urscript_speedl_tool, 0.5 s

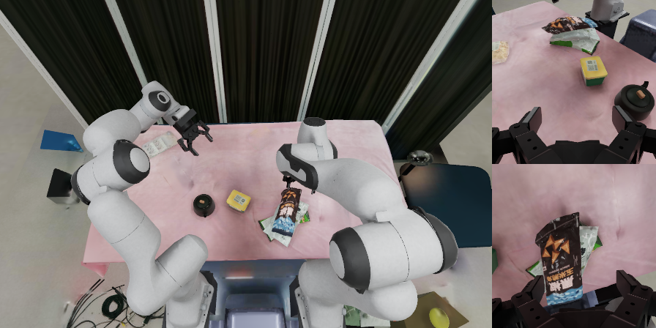R 205 1000 491, 0 97 -24, 96 -6 -26, 85. L -190 994 691, 62 63 -47, -60 0 -80, 85. Camera 1190, -1 85 52, 100 1 0

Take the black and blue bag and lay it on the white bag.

speedl(in_tool([0.054, 0.084, -0.038, 0.00, 0.00, 0.00]), a=5) # right
rq_move(0) # right
speedl(in_tool([0.000, 0.000, 0.000, 0.00, 0.00, 0.00]), a=5) # left
rq_move(1) # left
